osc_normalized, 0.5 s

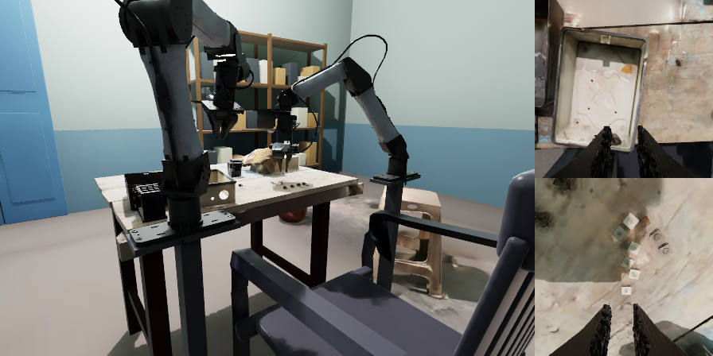R 248 -63 48, 1 1 -100, 73 68 1, 19. L 203 215 185, 36 -1 -93, -6 -100 -1, 22. Camera -519 575 245, 78 -58 -23, -59 -81 0

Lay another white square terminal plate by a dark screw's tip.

[0.010, 0.000, -0.034, -0.007, 0.001, -0.021, 0.59, 0.000, 0.000, 0.000, 0.000, 0.000, 0.000, 0.56]
